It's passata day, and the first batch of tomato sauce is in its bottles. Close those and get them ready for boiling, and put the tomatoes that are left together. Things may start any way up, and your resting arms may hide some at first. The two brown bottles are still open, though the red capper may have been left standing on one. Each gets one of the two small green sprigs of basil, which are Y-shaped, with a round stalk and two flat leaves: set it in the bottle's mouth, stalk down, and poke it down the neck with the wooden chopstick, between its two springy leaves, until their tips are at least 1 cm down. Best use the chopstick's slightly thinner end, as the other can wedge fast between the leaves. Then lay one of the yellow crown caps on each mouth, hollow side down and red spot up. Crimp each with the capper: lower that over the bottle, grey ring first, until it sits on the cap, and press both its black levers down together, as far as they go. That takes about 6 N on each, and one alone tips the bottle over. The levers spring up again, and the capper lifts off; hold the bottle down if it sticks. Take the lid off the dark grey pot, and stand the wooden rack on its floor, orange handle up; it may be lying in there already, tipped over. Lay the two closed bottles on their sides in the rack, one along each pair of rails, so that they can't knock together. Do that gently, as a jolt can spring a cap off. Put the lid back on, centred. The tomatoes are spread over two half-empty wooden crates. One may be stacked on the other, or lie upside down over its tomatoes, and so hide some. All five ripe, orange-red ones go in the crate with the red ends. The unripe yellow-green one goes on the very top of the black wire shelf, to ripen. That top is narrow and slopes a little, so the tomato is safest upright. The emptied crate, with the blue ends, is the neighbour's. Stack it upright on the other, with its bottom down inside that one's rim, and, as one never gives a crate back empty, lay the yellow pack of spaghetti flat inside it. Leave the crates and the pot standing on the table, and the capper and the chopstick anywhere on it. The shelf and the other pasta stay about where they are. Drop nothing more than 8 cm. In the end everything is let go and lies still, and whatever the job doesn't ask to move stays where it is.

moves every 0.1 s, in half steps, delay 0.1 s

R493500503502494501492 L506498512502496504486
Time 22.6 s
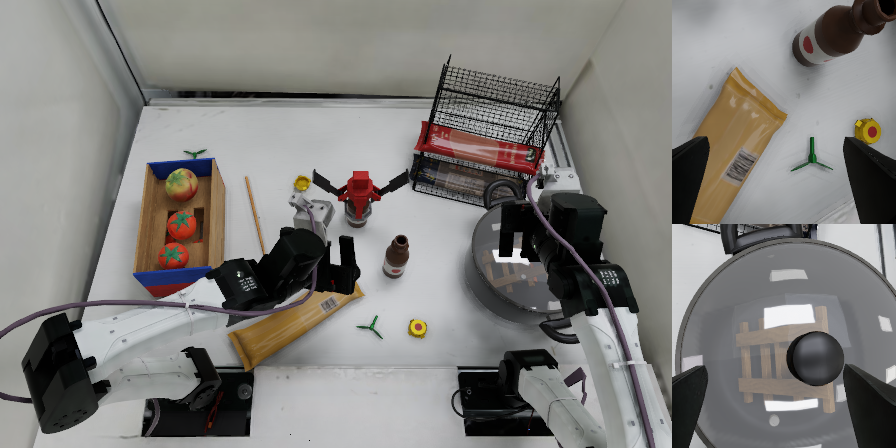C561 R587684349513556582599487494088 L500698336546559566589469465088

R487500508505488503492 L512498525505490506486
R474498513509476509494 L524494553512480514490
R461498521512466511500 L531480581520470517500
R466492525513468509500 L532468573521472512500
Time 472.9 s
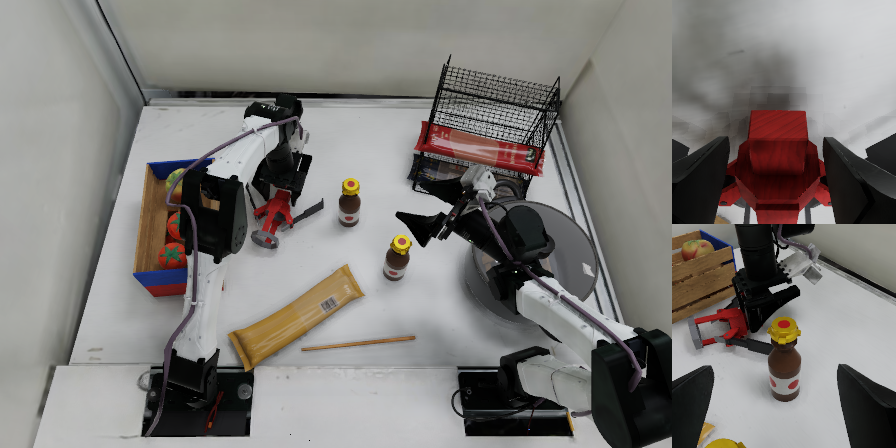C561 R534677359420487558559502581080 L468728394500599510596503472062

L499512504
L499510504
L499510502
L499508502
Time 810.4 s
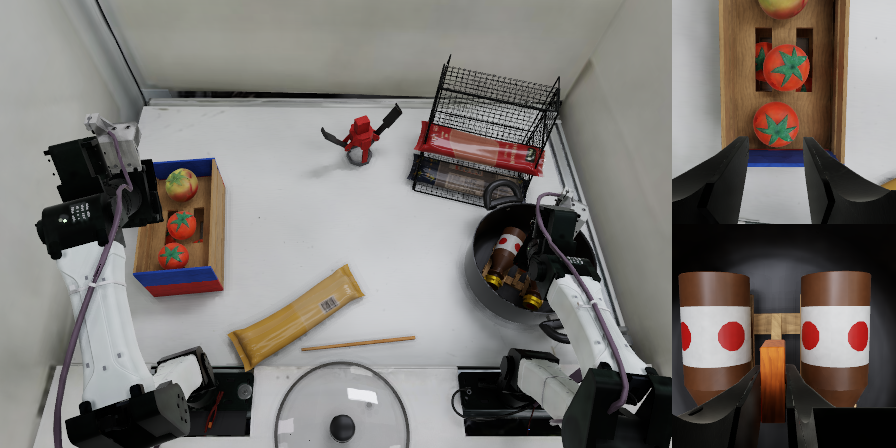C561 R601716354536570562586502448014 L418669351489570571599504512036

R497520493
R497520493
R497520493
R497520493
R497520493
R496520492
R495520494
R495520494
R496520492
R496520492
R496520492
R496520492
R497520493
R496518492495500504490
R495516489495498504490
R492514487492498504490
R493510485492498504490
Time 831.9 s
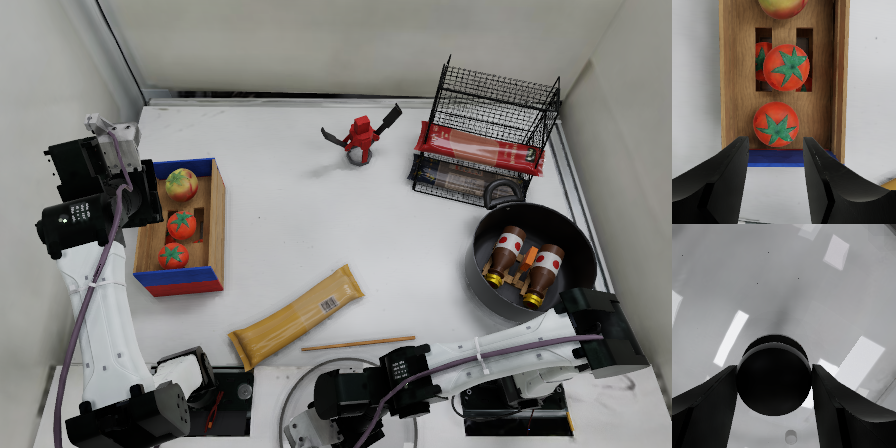C561 R505715264454584470450503587047 L418669351489570571599504512036

R488452496498498513490
R488458496497498515490
R486456495497498515490
R482454495496498517490
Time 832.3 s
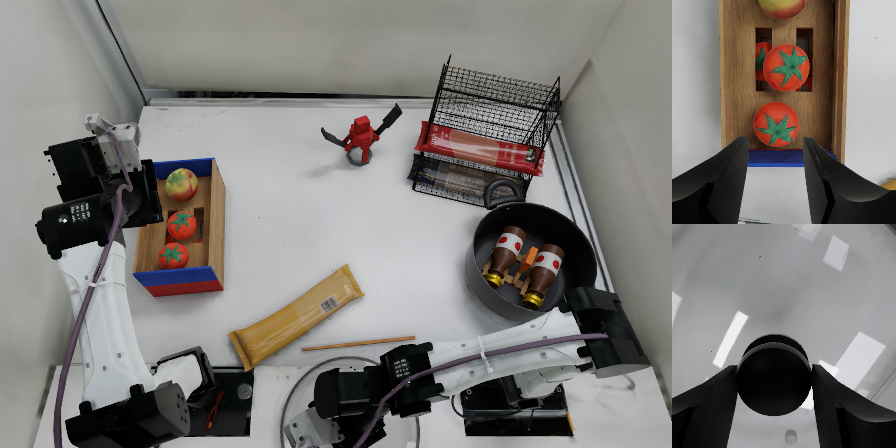C561 R505714264455584471451504587047 L418669351489570571599504512036

R482454495496498517490
R481454496496498517490
R479454495497498518490
R479454495497498518490
R479454495495498518490
R479454495495498518490
R479454495495498518490
R485446504496504517490
R491438513496510517490
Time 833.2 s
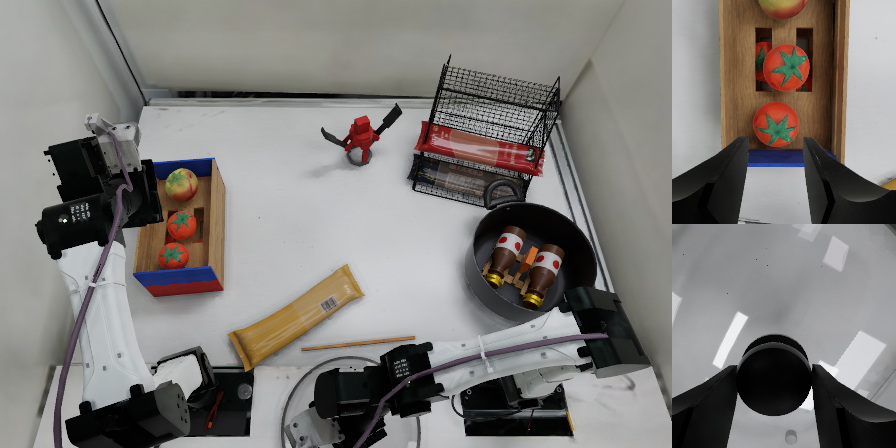C561 R506714264455585471451504587047 L418669351489570571599504512036

R505424531496524517490
R517418546497536515490
R527414566499546512490
R533416575500550507490
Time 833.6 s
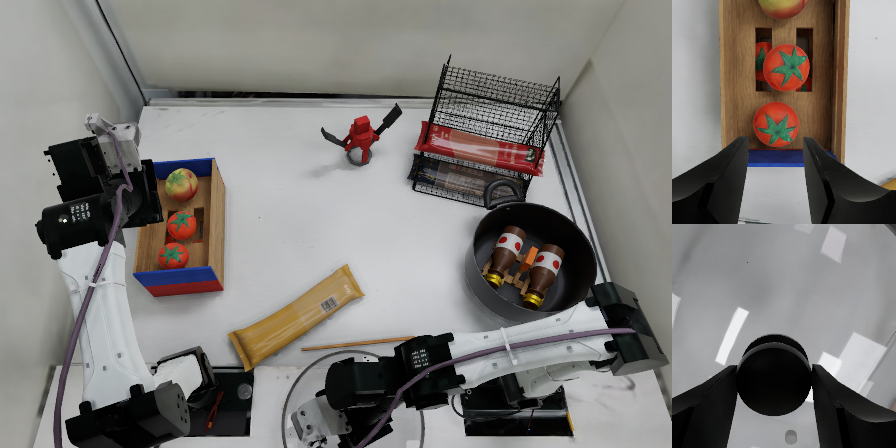C561 R507706267449582474457503590047 L418669351489570571599504512036

R535422576499552504490
R536428574499552504490
R539440574499552504490
R540450575500552503490
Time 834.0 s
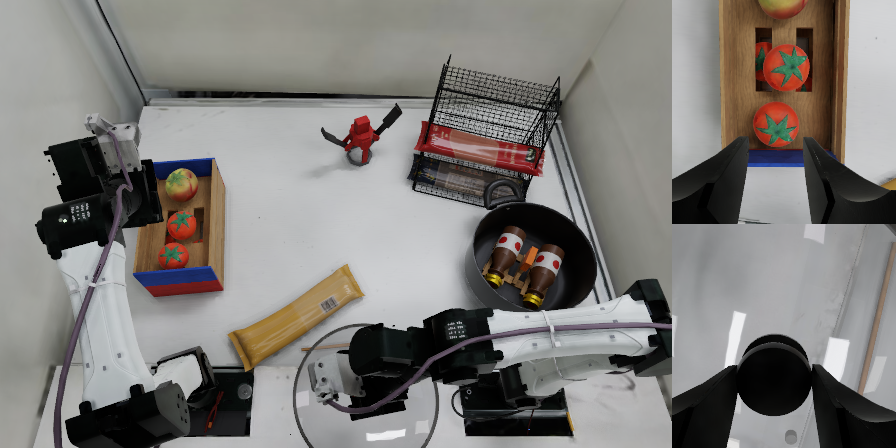C561 R512696277443581486479502598047 L418669351489570571599504512036

R540458575500554503490
R538460575502554504490
R535460576501554506490
R535458576503552507490
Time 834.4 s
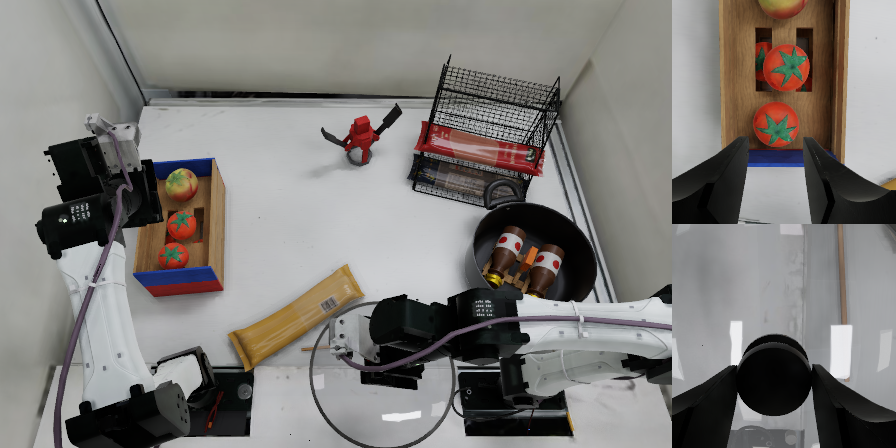C561 R518692287443582500503502600047 L418669351489570571599504512036

R534458577501552508490
R537458577504552508490
R537460577504552508490
R538460575505552506490
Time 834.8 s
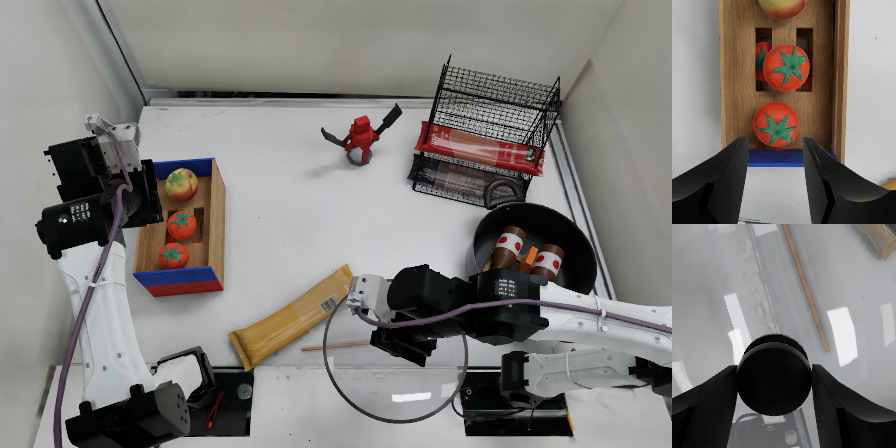C561 R523688298444582514527503596047 L418669351489570571599504512036

R537460577505552506490
R538462578505552506490
R542464576505552506490
R546466574505550506490
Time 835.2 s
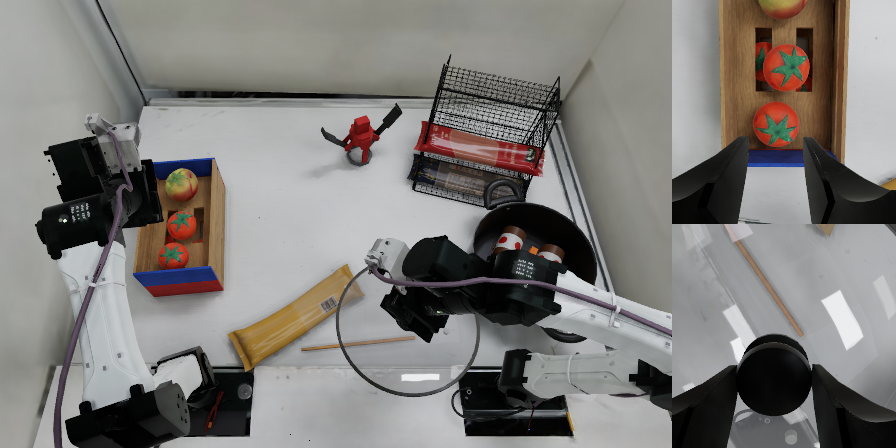C561 R528684308449582527550502587047 L418669351489570571599504512036

R549470566507548505490
R547474555507542505490
R541480546507536505490
R529482532507526505490
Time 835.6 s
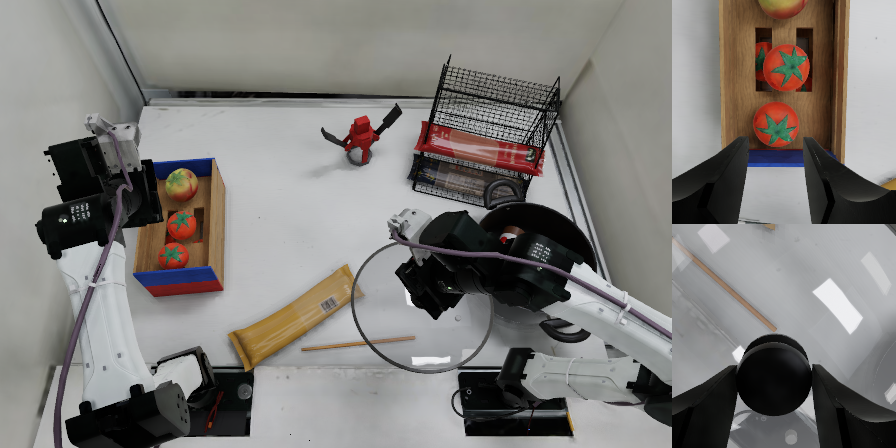C561 R535682317457582537567502574047 L418669351489570571599504512036

R524484529507522505490
R520484527507520505490
R521484529507520505490
R519484528508520503490
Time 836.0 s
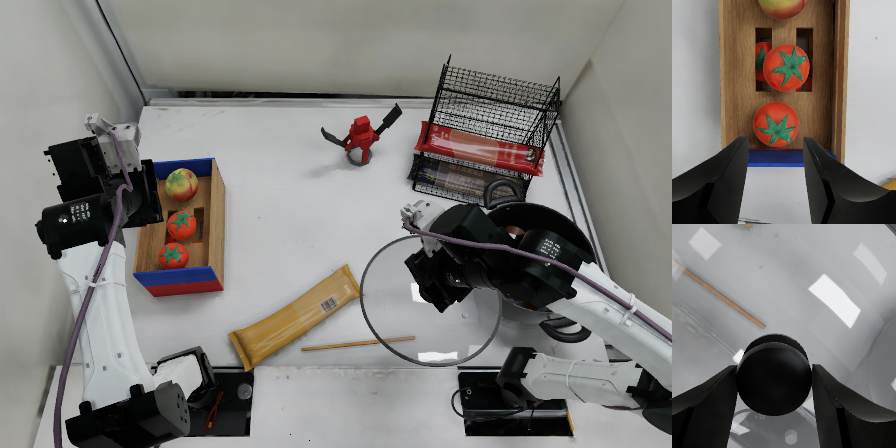C561 R538682320460582540573502568047 L418669351489570571599504512036

R518486527509518504490
R517486524509518504490
R518484527508520506490
R517486524508518503490
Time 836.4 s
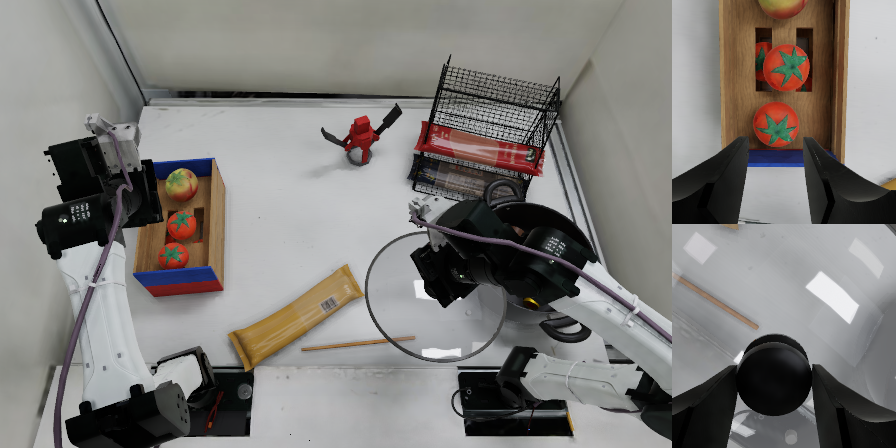C561 R541682322462582543577503563047 L418669351489570571599504512036

R512490521508514503490
R507490517508510503490
R505490518508508503490
R503490517508508503490
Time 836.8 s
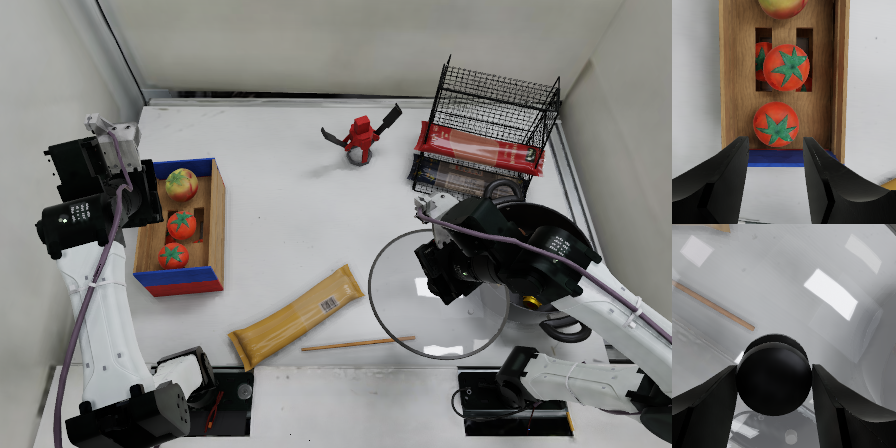C561 R542681323463582544579503561047 L418669351489570571599504512036

R503490517508508503490
R503490517508508503490
R503490517508508503490
R503490517508508503490
R524490532508522503490
R547490545508534503490
R563490556506546502490
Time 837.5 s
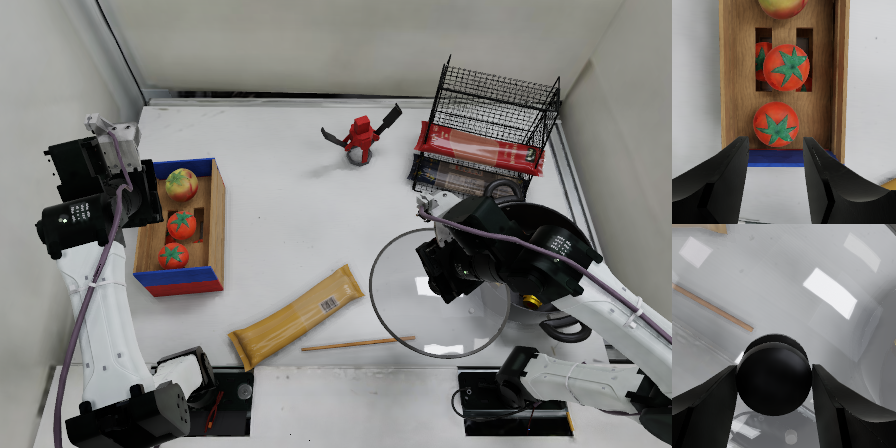C561 R543681325465582546582503558047 L418669351489570571599504512036

R569492555507548500490
R567494554506546499490
R567494551506546499490
R568494553506546499490
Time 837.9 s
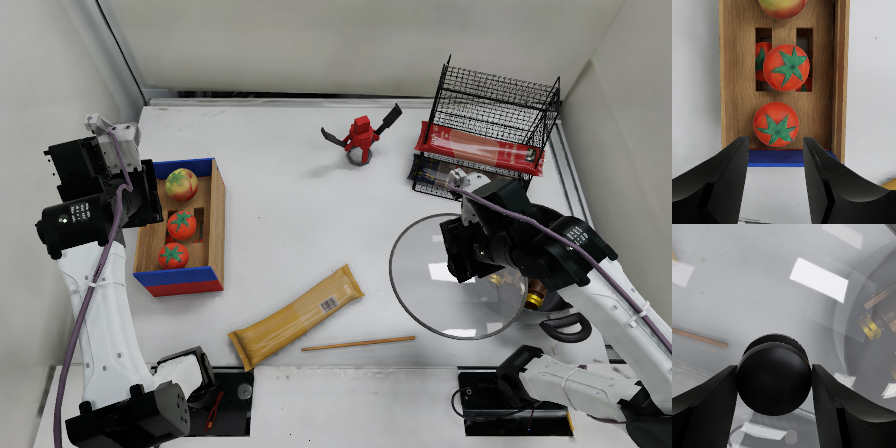C561 R553681333477581554593502536047 L418669351489570571599504512036

R569494555506546499490
R570496554506546499490
R573496553506548499490
R576498548507548500490
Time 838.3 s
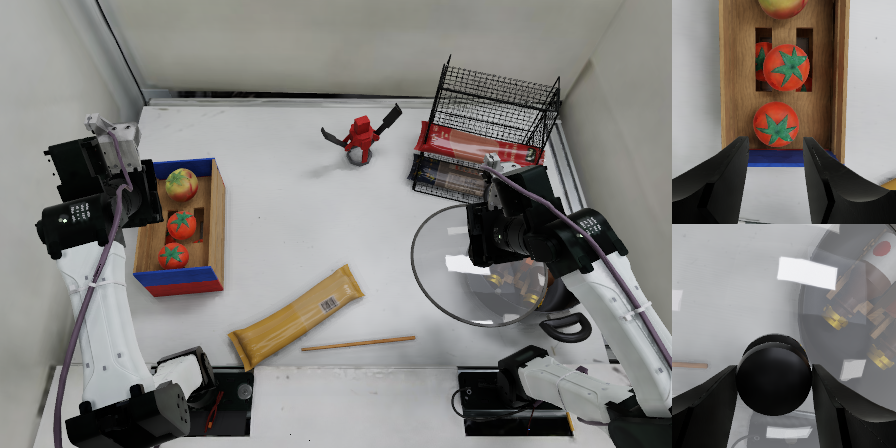C561 R564681340491582557599502513047 L418669351489570571599504512036

R581498545508548499490
R585500542508546499490
R586504541508546499490
R586508538507546497490
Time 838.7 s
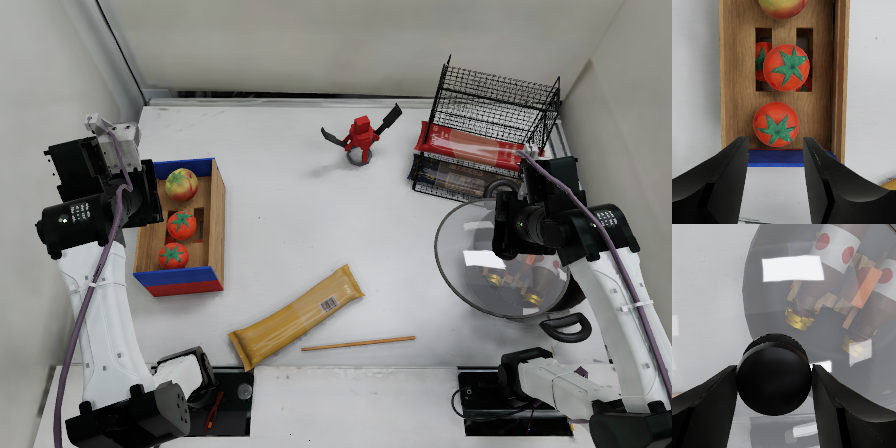C561 R577682345505582558599502489047 L418669351489570571599504512036

R580510536507542497490
R561512531507532497490
R553512529505528496490
R547512528505524496490
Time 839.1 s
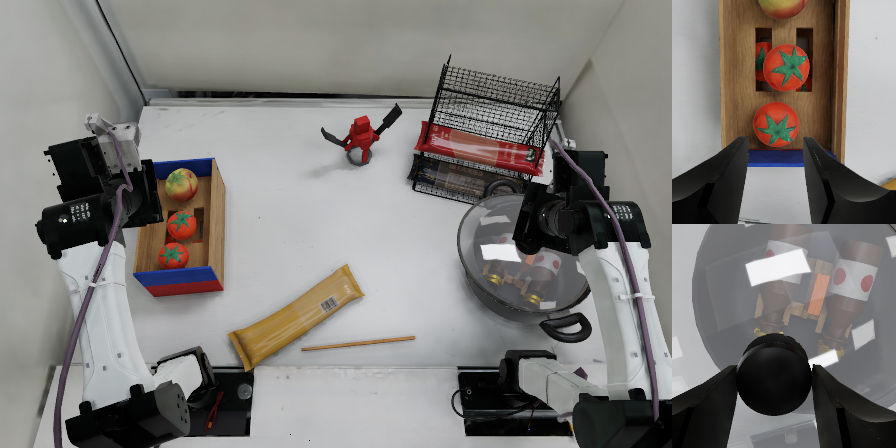C561 R588682348516581556595502469047 L418669351489570571599504512036

R546514525504522498490
R544514524504522498490
R538512522505518496490
R527512521502514497490
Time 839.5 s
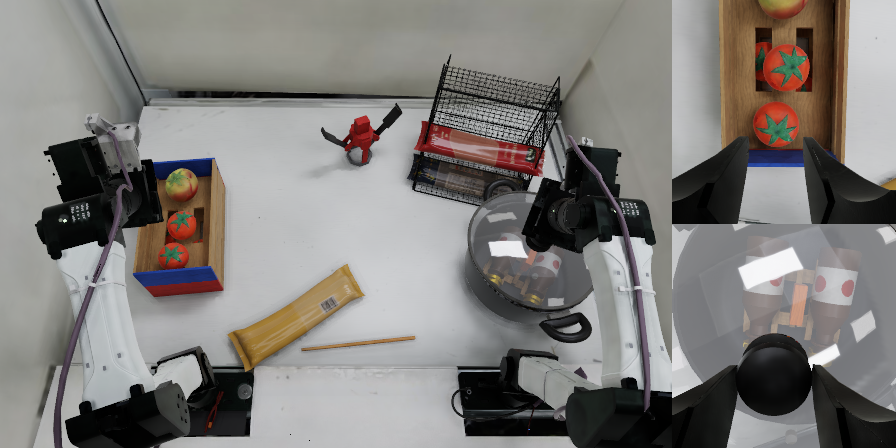C561 R594683350521581555592503460047 L418669351489570571599504512036

R525512520502512497490
R527512517502514497490
R532510517503516495490
R532508517503516495490
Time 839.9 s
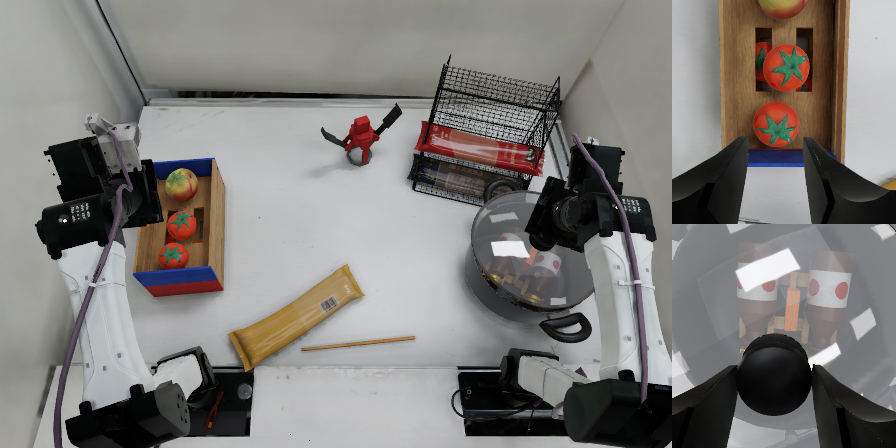C561 R596684351523581554590503456047 L418669351489570571599504512036

R526508518503512495490
R520508517503508495490
R517506514505506496490
R514506515505506496490
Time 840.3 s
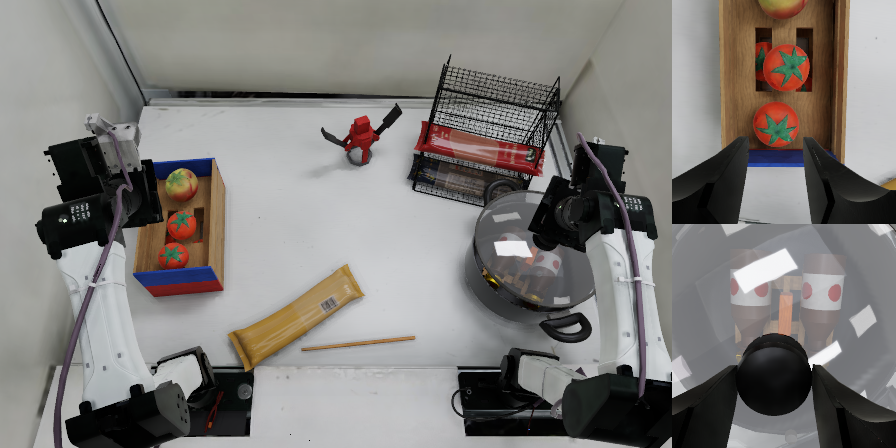C561 R598684351525581553588503453047 L418669351489570571599504512036

R515506513503506495490
R514506512503506495490
R514506512503506495490
R514506512503506495490
R514506512503506495490
R514506512503504495490
R514506512503504495490
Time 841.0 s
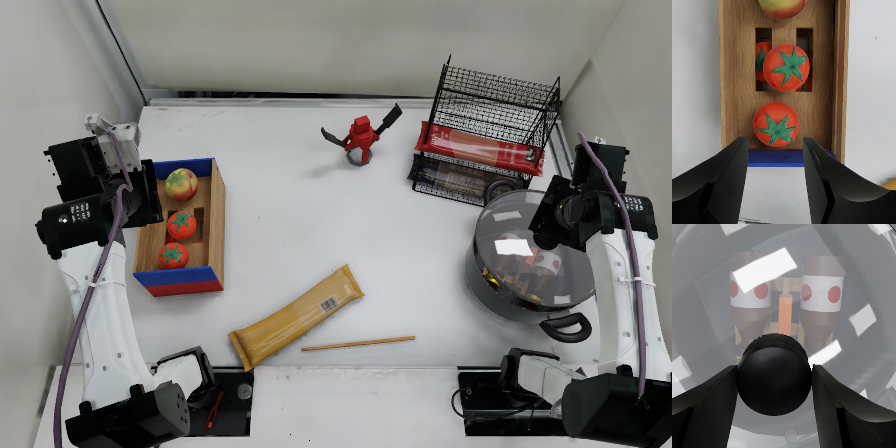C561 R598684352526581553588503453047 L418669351489570571599504512036

R512506511502504497490
R510508510
R510508507
R510508507
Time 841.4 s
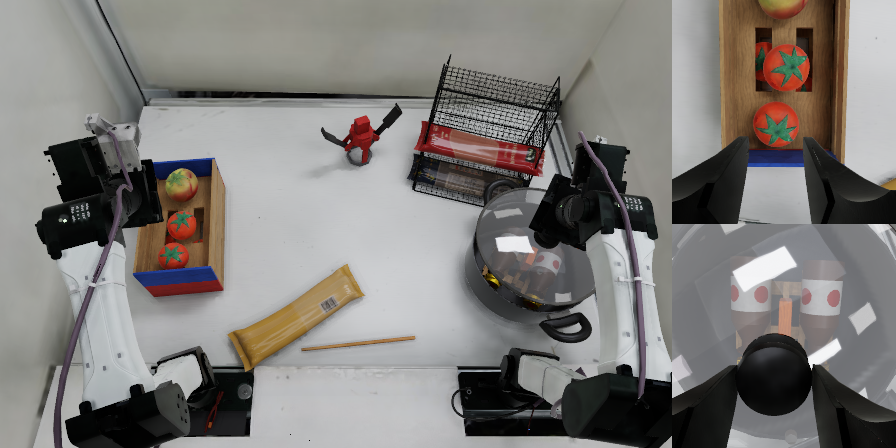C561 R598684352526580554588503453047 L418669351489570571599504512036

R511512505
R513516506
R514524505
R512528504
R511524505
R510520507
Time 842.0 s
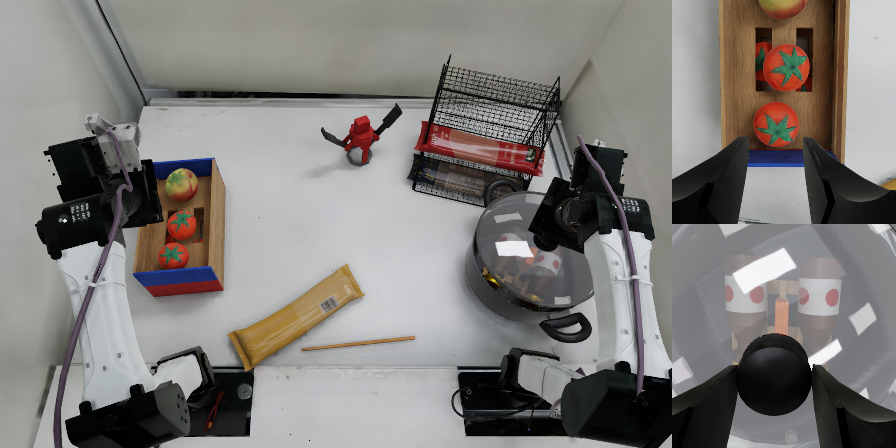C561 R599687352527581552587502452047 L418669351489570571599504512036

R510516507506500495490
R510518507506500495490
R509512504506500495490
R509506504506500495490
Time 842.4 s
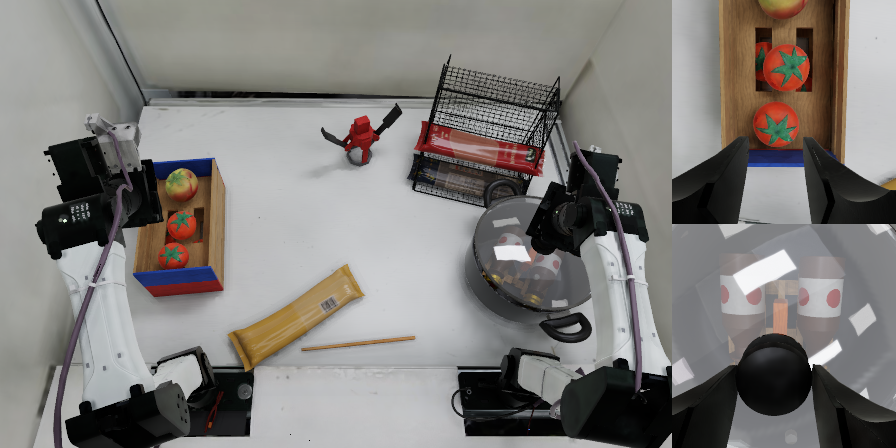C561 R599690352527581551587502451047 L418669351489570571599504512036

R510504507506500495490
R510502507506500495490
R509502504503500495490
R508500503503500495490
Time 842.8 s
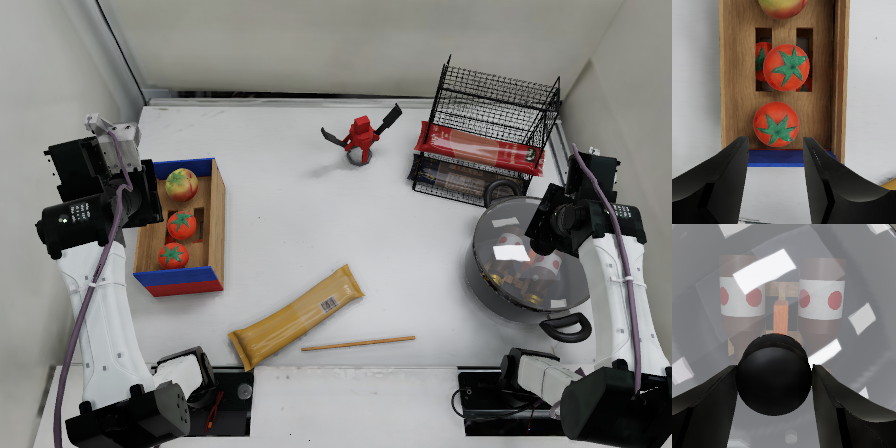C561 R599691352527581552587502451047 L418669351489570571599504512036

R509500501503500495490
R508500503503500495490
R508500503503500495490
R508500503503500495490
R509500501503500495490
R509500501503500495490
R509500501
R509498501
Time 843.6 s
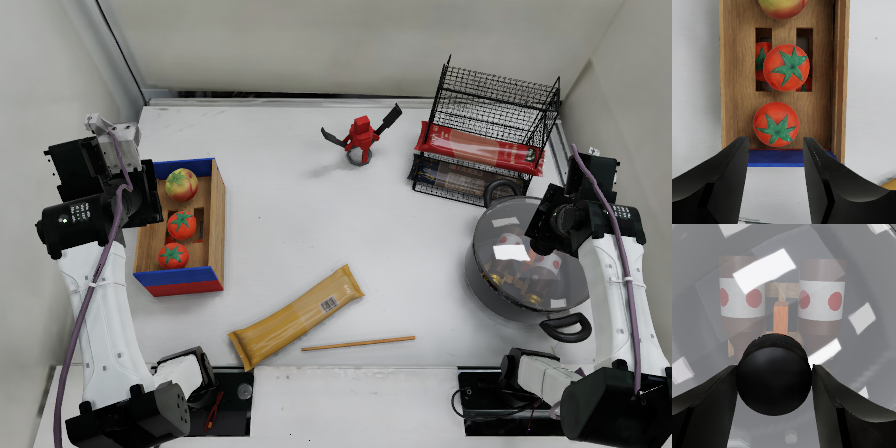C561 R599691352527581552587502451047 L418669351489570571599504512036

R509498501
R507504500
R507510500
R507510500
R507512500
R507512500503498495490
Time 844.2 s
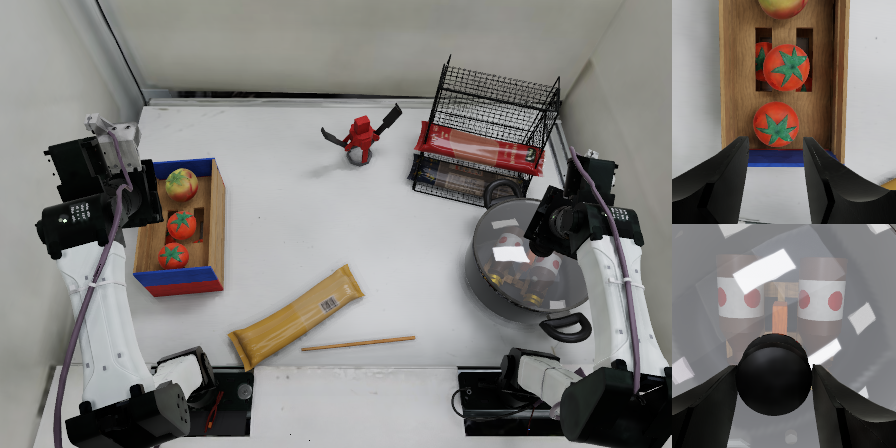C561 R599693352527581552587502451047 L418669351489570571599504512036

R508510503503498495490
R507512500503498495490
R508512503503498495490
R508512503506498495490
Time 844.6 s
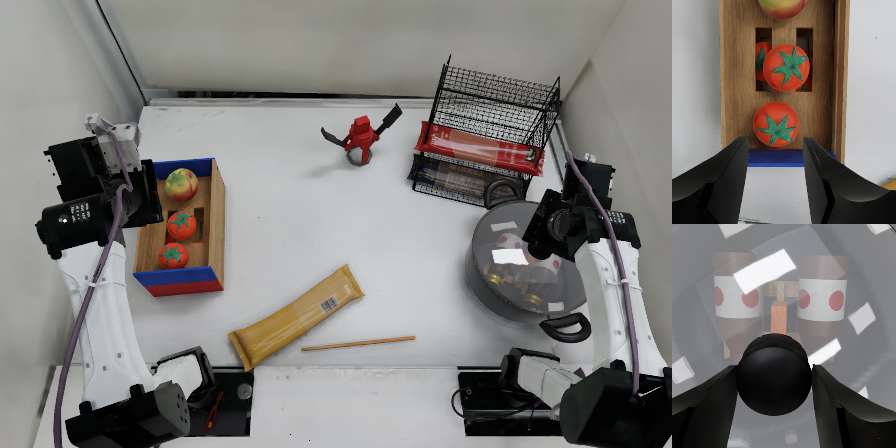C561 R599695352527581552587502451047 L418669351489570571599504512036

R506512502503498495490
R506516499
R506512499
R506510499
